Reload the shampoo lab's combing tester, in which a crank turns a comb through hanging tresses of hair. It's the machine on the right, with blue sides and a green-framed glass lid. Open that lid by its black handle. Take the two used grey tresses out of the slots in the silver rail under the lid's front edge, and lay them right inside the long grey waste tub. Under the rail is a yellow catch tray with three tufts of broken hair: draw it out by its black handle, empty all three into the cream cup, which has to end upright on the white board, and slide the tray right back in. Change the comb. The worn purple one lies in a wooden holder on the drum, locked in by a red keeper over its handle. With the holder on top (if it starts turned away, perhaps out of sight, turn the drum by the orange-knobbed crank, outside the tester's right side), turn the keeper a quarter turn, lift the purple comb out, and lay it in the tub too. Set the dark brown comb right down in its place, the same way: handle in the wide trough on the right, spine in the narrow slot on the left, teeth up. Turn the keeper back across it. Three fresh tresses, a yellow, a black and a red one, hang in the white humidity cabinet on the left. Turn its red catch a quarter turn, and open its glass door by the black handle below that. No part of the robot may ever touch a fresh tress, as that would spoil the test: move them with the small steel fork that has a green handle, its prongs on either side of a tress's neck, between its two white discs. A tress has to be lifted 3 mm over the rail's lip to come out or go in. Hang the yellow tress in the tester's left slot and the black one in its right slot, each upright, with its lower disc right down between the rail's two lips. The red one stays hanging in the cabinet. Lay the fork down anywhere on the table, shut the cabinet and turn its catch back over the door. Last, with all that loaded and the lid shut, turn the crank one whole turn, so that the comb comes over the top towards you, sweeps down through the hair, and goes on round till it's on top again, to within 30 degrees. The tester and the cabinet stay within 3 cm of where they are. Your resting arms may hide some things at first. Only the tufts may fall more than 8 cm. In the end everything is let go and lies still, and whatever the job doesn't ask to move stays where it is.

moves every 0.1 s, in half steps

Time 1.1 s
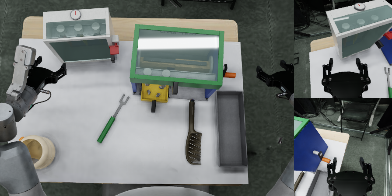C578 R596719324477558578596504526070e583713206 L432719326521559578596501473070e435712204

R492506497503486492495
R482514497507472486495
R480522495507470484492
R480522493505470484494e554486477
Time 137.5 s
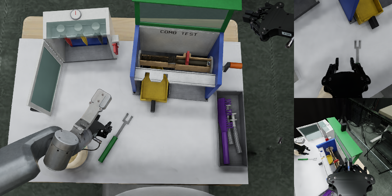C578 R559661334427549548554499584004e639637230 L470742284524589539586499449035e388660221

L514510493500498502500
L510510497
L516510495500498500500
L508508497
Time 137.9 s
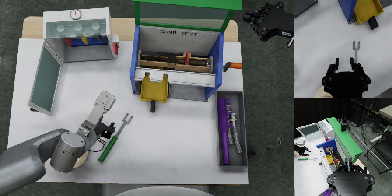C578 R559661334427549548554499584004e639637230 L472743284523589541587500451035e389663223

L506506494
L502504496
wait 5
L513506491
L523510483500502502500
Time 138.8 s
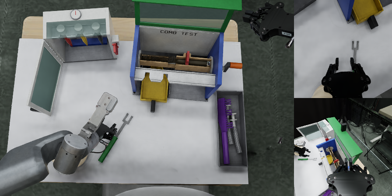C578 R559661334427549548554499584004e639637230 L473745283522589541587501451035e390665223

L529508480
L519504487
L517504489498504498500
L517504489
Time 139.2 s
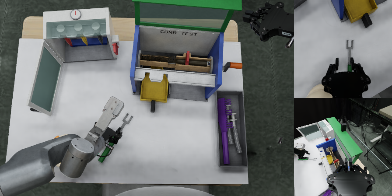C578 R559661334427549548554499584004e639637230 L477746280523589540586501449035e391668225

L515504489
L513504491
L513502491
L513502491500502500500
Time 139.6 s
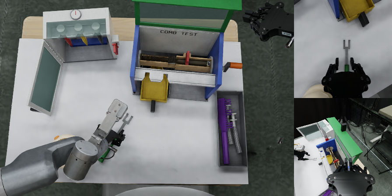C578 R559661334427549548554499584004e639637230 L479747279523589539586501449035e392670226

L513502491
L511502493
L506500496
hold
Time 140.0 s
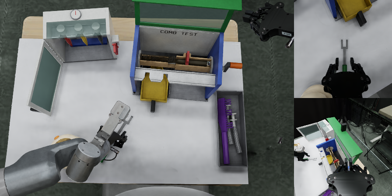C578 R559661334427549548554499584004e639637230 L481747278523589539586501448035e393671226

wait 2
L495508488
L489514479
L486516475
L487514481
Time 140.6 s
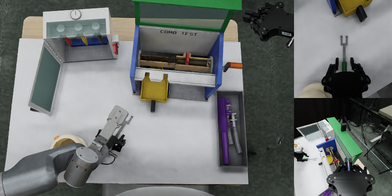C578 R559661334427549548554499584004e639637230 L479749275523589540586501448035e392670224

L491512483
L493512486
L493510488
L493506491
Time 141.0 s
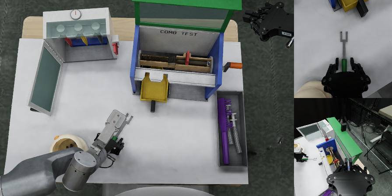C578 R559661334427549548554499584004e639637230 L478751272523589539586501448035e391669222

L494508494
L496510494
L494512494
L494508496500502500465
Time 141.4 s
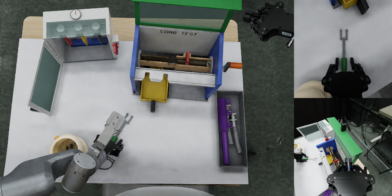C578 R559661334427549548554499584004e639637230 L477753271524589539585500448029e391669222

L496504498500502500465
L496504500498500502478
L496504500498498502486
L496504500500500500486
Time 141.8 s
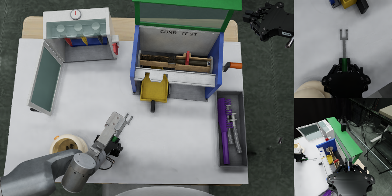C578 R559661334427549548554499584004e639637230 L478753271524589539585500447015e391668222

L496502500500500500486
L496502500
L496504500
L496504500
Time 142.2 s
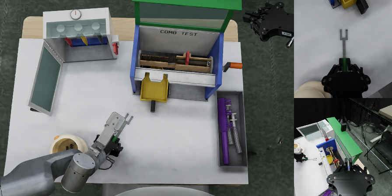C578 R559661334427549548554499584004e639637230 L477753271524589539585500447015e390668222

L496502500
L496502500
L496504500
L496502500
L496502500
L496504500
L496504500
L496502500
L496502500
L496502500
L496502500
L496504500
L496502500
L496502500
L496502500
L498502500
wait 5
L495484518
L490466535
L484450559
L481444569502498500490
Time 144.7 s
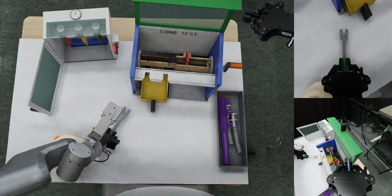C578 R559661334427549548554499584004e639637230 L474747278523590537585500448015e390666223

L477454577500492502490
L481462577496486502490
L485466571496486502490
L481450579498482502490
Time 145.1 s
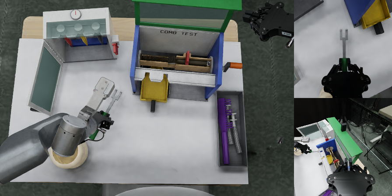C578 R559661334427549548554499584004e639637230 L469740291517593533590499457015e391665228

L470438584496474502490
L465418576504470500490
L462406560510470501490
L455404545514472499490
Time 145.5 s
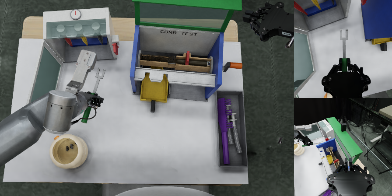C578 R559661334427549548554499584004e639637230 L461725304509593537597500477015e392662233

L451402541518474499490
L451416549514476499490
L456428559512480497490
L473456552508490499490
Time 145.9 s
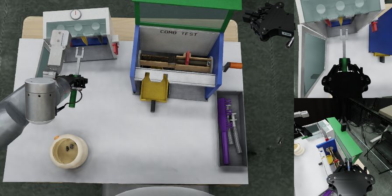C578 R559661334427549548554499584004e639637230 L451710313503589545600500492015e390658232

L492482536
L504494524
L505494520e505486516
L505494518e503482514
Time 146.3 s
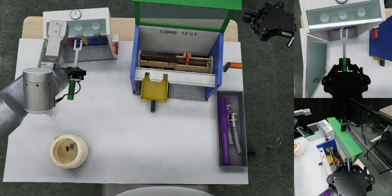C578 R559661334427549548554499584004e639637230 L451710318503589545600500493015e391657234

L501492518
L503494516
L505496514
L505496514
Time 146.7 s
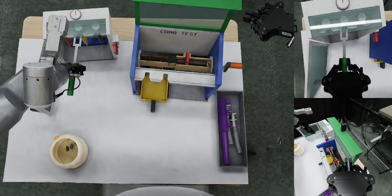C578 R559661334427549548554499584004e639637230 L451709321503589545600500493015e392656236

L503496508
L504496504e500488504
L504496502e498488502
L500494504
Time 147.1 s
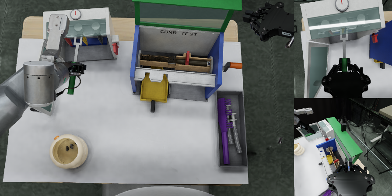C578 R559661334427549548554499584004e639637230 L451709321503589545600500492015e392655237

L502496502
hold
hold
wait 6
L499500514500498500490
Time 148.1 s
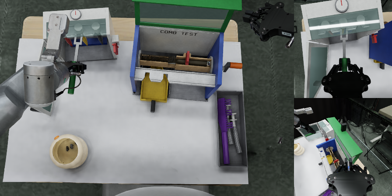C578 R559661334427549548554499584004e639637230 L451709322503589546600500493016e392655237

L498500528
L500500532
L504500530
L504500528
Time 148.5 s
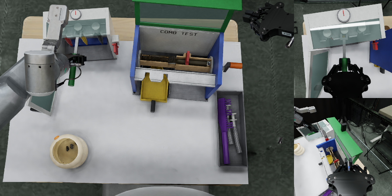C578 R559661334427549548554499584004e639637230 L451709328503589546600500494016e394655241

L504500528e511488523
L503490516e505480516
L499476508
L501480492
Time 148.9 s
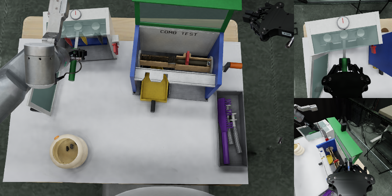C578 R559661334427549548554499584004e639637230 L451706330503589546600500493016e395653243

L501486480
L502492462
L503496450
L506502438500506500490e478480463
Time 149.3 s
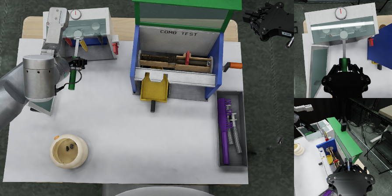C578 R559661334427549548554499584004e639637230 L453705322504589546600500493016e392651239

L509504430498512500490e477478454
L501500456500510502490
L506502468498520502490
L512506465498532500490
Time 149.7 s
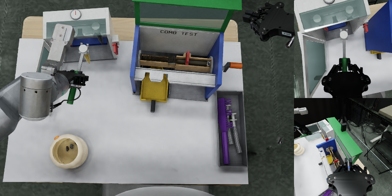C578 R559661334427549548554499584004e639637230 L454706313508589544598500482016e389649232

L515508459498536500490
L515510455496536500490
L521510451496536498490
L525510450496536496490
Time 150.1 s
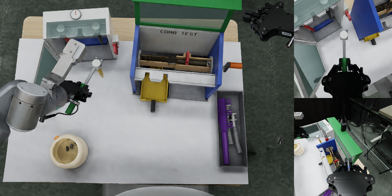C578 R559661334427549548554499584004e639637230 L460707303523590538588498452016e387648225

L536510446494536496490
L544508445494536496490
L528504468496520498490
L534502478498518498490
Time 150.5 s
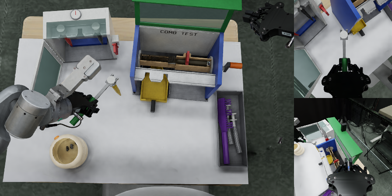C578 R559661334427549548554499584004e639637230 L467708294532590530576495435016e386648223

L556498474500526498490
L552498473500522498490
L549494489504520500490
L550492501506518502490e515494547
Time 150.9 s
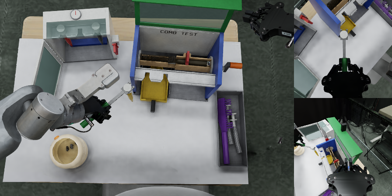C578 R559661334427549548554499584004e639637230 L477708291537589526565495424016e388650229

L550488503504516502490e517488547
L538488506504512502490
L522492505504506500490
L514498507502500502490
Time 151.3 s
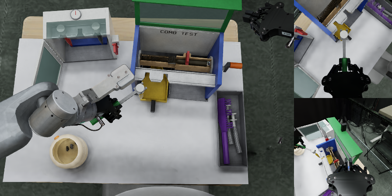C578 R559661334427549548554499584004e639637230 L483706292537589526560498420016e391648236

L515498511502496502490
L517496509e509480523
L513498509502498500490e507474516
L509496511
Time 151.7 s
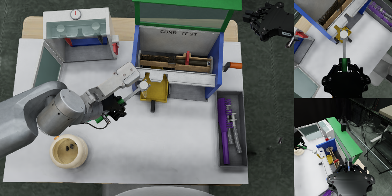C578 R559661334427549548554499584004e639637230 L486706293536589527562499421016e392646240

L509496511502498502490
L509496509502496502490
L509498509
L508500505
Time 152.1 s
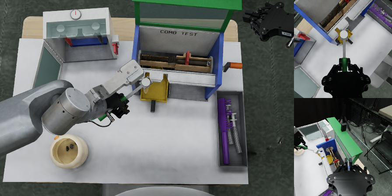C578 R559661334427549548554499584004e639637230 L488705295535589529563501422016e394645242

Le502486504
Le500486500
hold
hold
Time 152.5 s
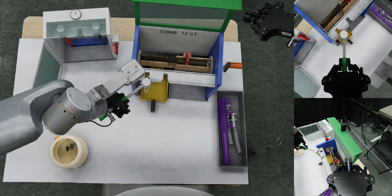C578 R559661334427549548554499584004e639637230 L488705295535589529563501422016e394643243

hold
hold
L505500508500490500490
L511500515500478500490
L511500517500482500490
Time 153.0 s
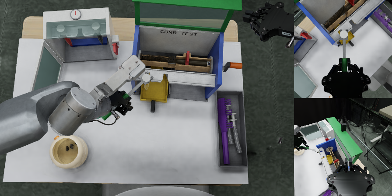C578 R559661334427549548554499584004e639637230 L490705297532589532570500429016e396642246

L511500515500486500490
L509500517500486500490
L509500515500488500490
L505500508500492500490
